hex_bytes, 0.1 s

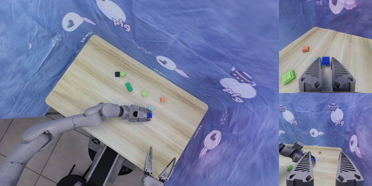R 117 758 -210, 39 34 86, 91 2 -42, 119. L 66 970 -27, 71 70 -11, -14 -1 -99, 45. Camera 1012, 0 99 13, 100 0 0

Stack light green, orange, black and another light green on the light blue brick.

80080080080080080002F8008008008008008009E1
